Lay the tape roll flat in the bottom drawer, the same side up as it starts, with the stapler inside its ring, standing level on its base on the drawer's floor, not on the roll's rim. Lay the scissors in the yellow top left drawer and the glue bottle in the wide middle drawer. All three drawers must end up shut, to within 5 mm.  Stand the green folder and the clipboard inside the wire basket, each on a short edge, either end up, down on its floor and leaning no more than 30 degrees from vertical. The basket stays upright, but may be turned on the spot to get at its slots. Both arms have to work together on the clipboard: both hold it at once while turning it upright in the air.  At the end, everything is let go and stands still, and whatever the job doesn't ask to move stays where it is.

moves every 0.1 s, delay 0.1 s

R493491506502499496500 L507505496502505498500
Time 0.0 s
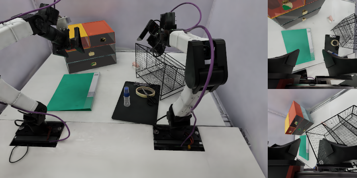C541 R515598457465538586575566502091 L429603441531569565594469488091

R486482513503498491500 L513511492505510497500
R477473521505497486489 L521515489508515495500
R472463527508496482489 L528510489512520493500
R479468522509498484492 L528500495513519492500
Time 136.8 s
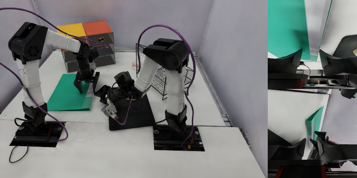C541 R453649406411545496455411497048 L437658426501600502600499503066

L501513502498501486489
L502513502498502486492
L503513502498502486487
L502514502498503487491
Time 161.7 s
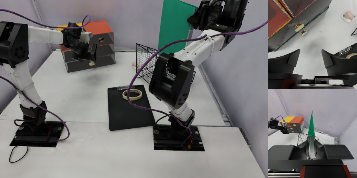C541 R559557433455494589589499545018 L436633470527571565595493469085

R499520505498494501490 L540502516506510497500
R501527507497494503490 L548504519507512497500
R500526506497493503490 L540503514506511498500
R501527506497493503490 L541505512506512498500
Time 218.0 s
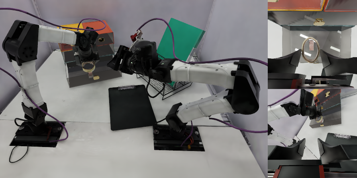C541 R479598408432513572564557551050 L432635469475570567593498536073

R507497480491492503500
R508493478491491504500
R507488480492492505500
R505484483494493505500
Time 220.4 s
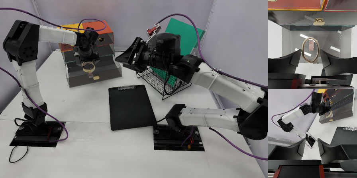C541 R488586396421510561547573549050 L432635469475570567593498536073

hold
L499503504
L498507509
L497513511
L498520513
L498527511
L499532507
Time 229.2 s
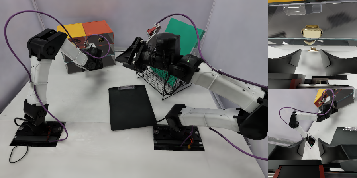C541 R488586396421510561547573549050 L428652489463536585592504538074

L504490523505504495500
L504490520505504495500
L505491518505504496500
L505491516505504496500
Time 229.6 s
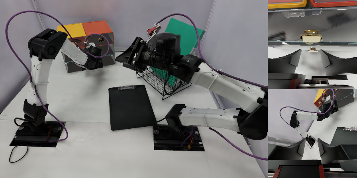C541 R488586396421510561547573549050 L428652491463536586592504538074

L506490515505503496500
L506490515505503496500
L506490515505503496500
L505490513504503496500
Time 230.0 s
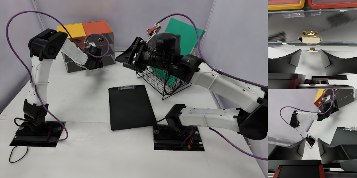C541 R488586396421510561547573549050 L428652492464536586593503537074

L504491509504502497500
L503494506503502498500
L502494505503500498500
L501494504502500498500
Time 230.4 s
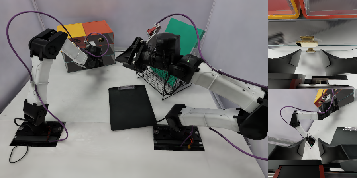C541 R488586396421510561547573549050 L429651494467536587594502535074

L501494504503500498500
L501494504502500498500
L501495504502500498500
L501494504502500498500
L501495503502500498500
L501495503
L501495503
L501495503
L501496502
L501496502
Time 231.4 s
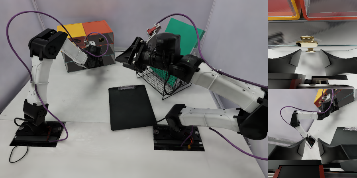C541 R488586396421510561547573549050 L429651495467535588594501535074

L500497501
L500497500
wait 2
L504497487
L509495474
L516493462499505501500
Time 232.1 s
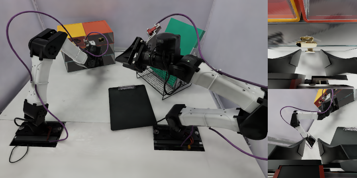C541 R488586396421510561547573549050 L430650495468535588594499535074

L520493451496509503500
L519503452493510506500
L519513455489514509493
L517522457485518512493
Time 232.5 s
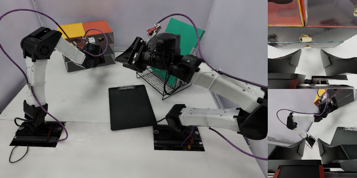C541 R488586396421509561547573549050 L436640489475529592595492528073

L518526455482523515491
L522523453481527516500
L524523452481529517493
L523527451480530518500
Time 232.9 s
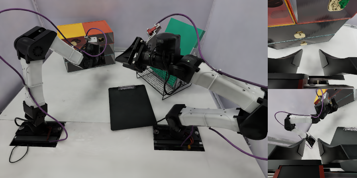C541 R488586396421509561547573549050 L442637484490531595599495512063

L522532450479531519493
L521536449479531520500
L521538447479531520493
L522539446479532520500
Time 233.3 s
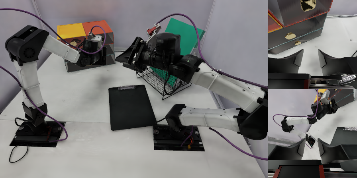C541 R488586396421509561547573549050 L450634478511536593599501488056

L522540446479532519493
L521540447479532519500
L522539448480532519493
L524536449481532518495
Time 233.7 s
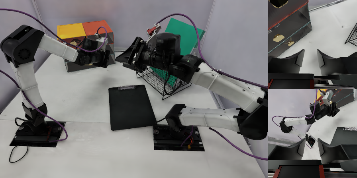C541 R488586396421509561547573549050 L458636470530545584593508463048

L526532451482532517493
L525530451483532516500
L524533451483532517493
L523537450482532517495
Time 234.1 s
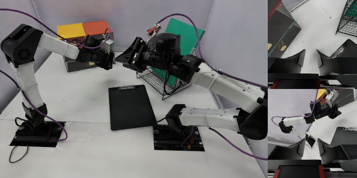C541 R488586396421509561547573549050 L466636464546552572580511441041

L523541450481532518493
L522547449480533518500
L520550447480533519493
L518549446480532519500
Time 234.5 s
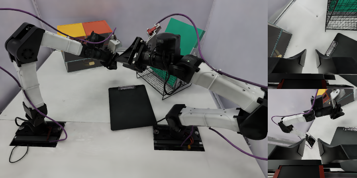C541 R488586396421509561547573549050 L475636460559559556562512423033

L510545450482525517500
L508542451483524516500
L504541452484522515500
L504540455484521515500
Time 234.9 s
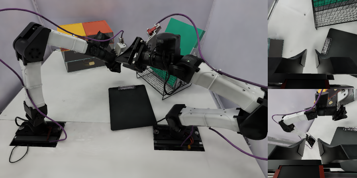C541 R488586396421509561547573549050 L482639455564565540545511411029

L503539455484519514500
L501538456484517514493
L499536456485516514493
L498536457485515513495
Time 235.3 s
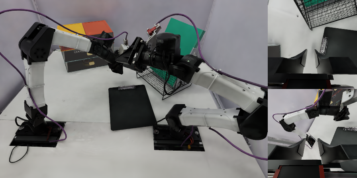C541 R488586396421509561547573549050 L485641453566568531533510406025

L498536457485515513500
L498536457485514513500
L495535459486512513500
L493533460486510512500
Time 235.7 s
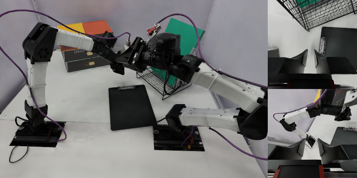C541 R488586396421509561547573549050 L488642451567570525526509404023

L491532461487508511500
L490531463487507511500
L490531464487507511500
L490531464487507511500
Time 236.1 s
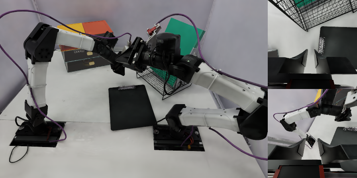C541 R488586396421509561547573549050 L488642450567571523524508403023

L490530466488506510500
L489525472490504509500
L488518481492502507500
L487513488494500506500
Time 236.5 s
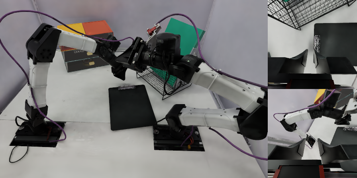C541 R488586396421509561547573549050 L488647444564576514518503402023

L490509493496500504500
L494506497498499502500
L497503500
L499500502
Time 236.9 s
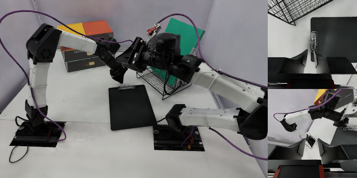C541 R488586396421509561547573549050 L485650440561579510517499401023

L500498503
L501498503
L501498502
L501498502
L501498502
L502497502
L502497503
L502497502
L501497502
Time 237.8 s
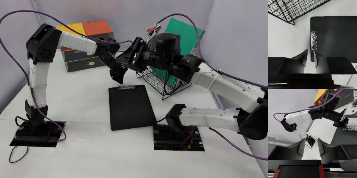C541 R488586396421509561547573549050 L485650440561579510517499401023

L501498501
L500498501
L500498501
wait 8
L502507501
L504515501
L505521501
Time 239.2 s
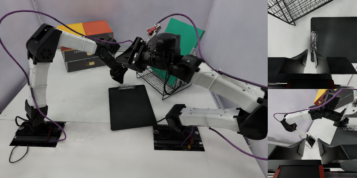C541 R488586396421509561547573549050 L486650441561578511517500402023

L504527501
L503529500498500502500
L503528499498500503500
L503524499
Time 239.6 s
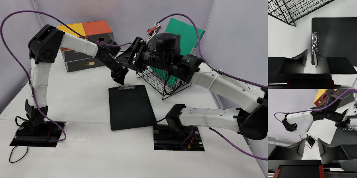C541 R488586396421509561547573549050 L487654442562578511518500402023

L503522498
L503518498
L502516497
L501515496
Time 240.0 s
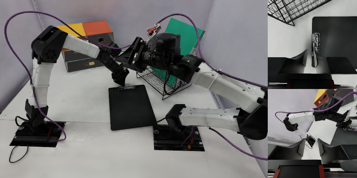C541 R488586396421509561547573549050 L488656442562578512518500402023

L501514495
L500514495
L499513495
L499509497499500501478
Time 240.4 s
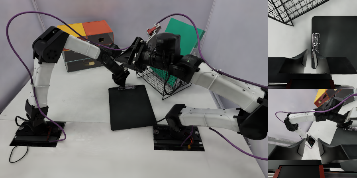C541 R488586396421509561547573549050 L488658442561578511518500402023

L498506498499500501478
L498506499499500501487
L497506500499500502495
L497506500499500502495
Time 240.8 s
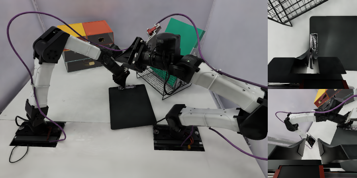C541 R488586396421509561547573549050 L489658441562578511518500402006

L497506500499500502495
L496498500
L496490500
L494481501
L492473501
L487465501
L485457500
L482450500
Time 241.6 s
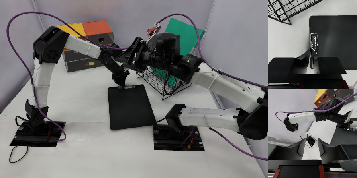C541 R488586396421509561547573549050 L487658440559580509518498402006

L481443502502500497495
L489446504504500495495
L497450506505501493495
L503457505505502492495
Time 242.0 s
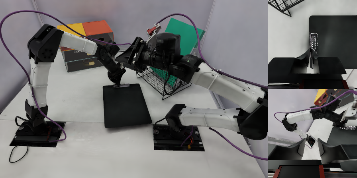C541 R488586396421509561547573549050 L481654439555583508519496402006

L504462505504502493495
L505462505504501492495
L506462506504501492495
L507463507505501492495
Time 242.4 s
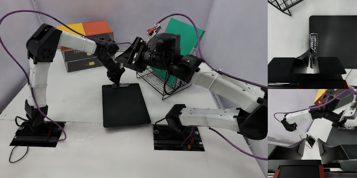C541 R488586396421509561547573549050 L480652439555583508519497402006

L507468506504501492495
L506481501502502494495
L503496497499502497495
L502505497
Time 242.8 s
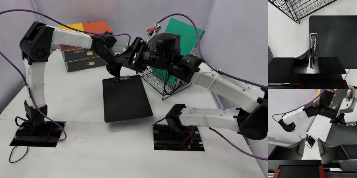C541 R488586396421509561547573549050 L482642442561579512518501402006

L501507498
L500508499
L500508499
L500508499
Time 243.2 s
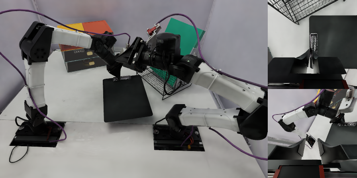C541 R488586396421509561547573549050 L482642441562578511517500401006

L499508499
L499507500
L499506500
L500504500
hold
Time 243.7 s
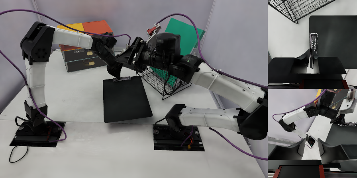C541 R488586396421509561547573549050 L482643441561579510517499401006

hold
hold
R501503499497497502500 L489493495501501501495
R502506497494493504500 L479485491501502501495
R503509495491490506500 L469477485501503501495
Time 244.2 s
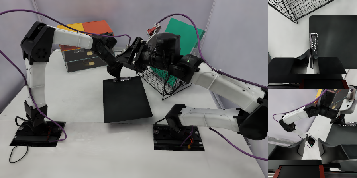C541 R488586396421510561547574549050 L481644441561579510517499401006

R500510489489486507500 L462465482502504500495
R496507484490484507500 L468462483502504498495
R494505482490483508500 L469463479502505498495
R494505481489482509500 L469468475500506500495
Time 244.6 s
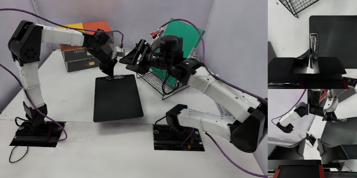C541 R491590398418512556542580543050 L472636438561579511515502401006

R495504483490484508500 L470477474498505501495
R495504484490484509500 L470474471498505502495
R494503483490483509500 L470472469499505501495
R494504485491485508500 L473475470498505501495
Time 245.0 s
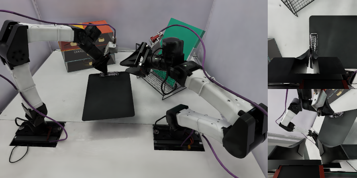C541 R491592396412511546532586539050 L465628433562578510511504401006

R494505486490485508500 L474472467498505501495
R493504487489485508500 L474472466498505501495
R493504488490486507500 L477476468497505502495
R492504488490485508500 L479471466498505501495
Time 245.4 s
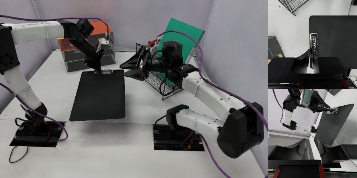C541 R489595394407510536522592534050 L459620426562578508507505400006

R492504488490485508500 L480467464498505501495
R493503489491487508500 L484468468499504501495
R493502489491487507500 L486465467500504500495
R494500490492488507500 L488468468499504500495
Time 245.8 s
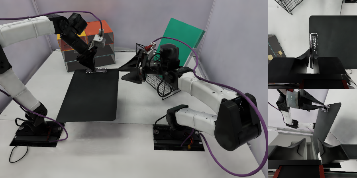C541 R487598392403507525514596525050 L454613419562579506503505400006

R494500490493489507500 L490472467498504501495
R495501491494490506500 L491476471498504501495
R496500492495491505500 L492480474498503501495
R497499493495492505500 L492483477498503501495
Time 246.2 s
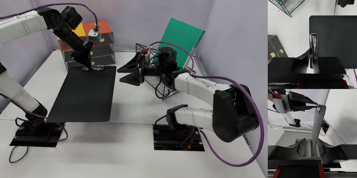C541 R486600391402504517507598519050 L452606413562578505501506400006

R497499493496493504500 L493484479
R498500493496494504500 L494485481
R498500493497494503500 L494486483
R498500493497494503500 L495486483
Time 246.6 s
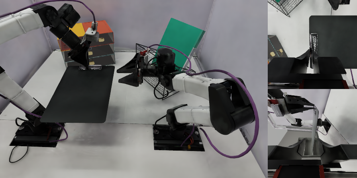C541 R485600391401502513504599515050 L451603410562579503499505400006

R498501493496494502500 L495486484500502500495
R498502493496494502500 L495486485
R499501493497495501500 L495489487
R499501493498496501500 L495491489
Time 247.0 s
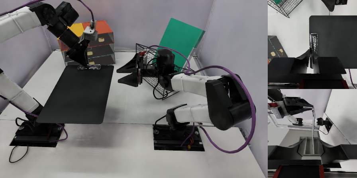C541 R484600391401500511501599513050 L450601408562579503498505400006

R499501493498496500500 L496493490
R499502493498497500500 L497493491
R499502494498497500500 L497493492
R500502496 L497493492
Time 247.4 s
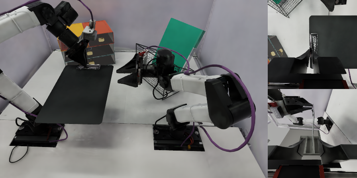C541 R484600390400499509500599512050 L450600407562579502497505400006

L497494493
L498496495
L498499498
hold
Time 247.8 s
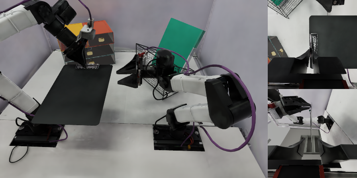C541 R484601389400499507500599511050 L449598405562578502496506400006

L500502501
L500502502
L500501502
L500501502
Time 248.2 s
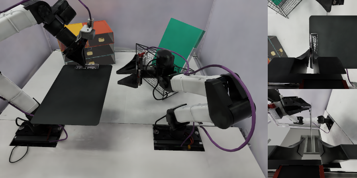C541 R484601389400499507500599511050 L449598405562578502496505400006

L500501502
L501501502
L500501502
L501501502
R491499501 L500501502
R482497500499500499500 L500501502
R476496501
R474492504
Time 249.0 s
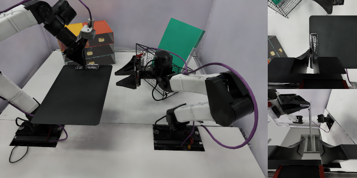C541 R481602387400501504501600508050 L449598405562579501497504400006

R476487509503504501500
R476484511504505503500
R477484511505505503500
R477484511505505504500
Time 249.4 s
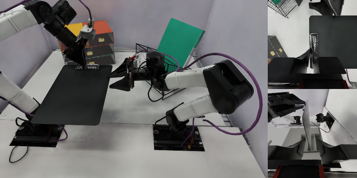C541 R475604387400504503504600505050 L449599405562579501497504400006

R483482510505504504500
R489481509505504504500
R495480508505503504500
R496481507505503504500
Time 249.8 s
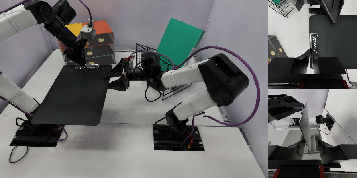C541 R471605388400504504505600505050 L449599405562579502497505400006

R496481505505502504460
R496482505504502504460
R497484504504501503463
R499492502502501502489
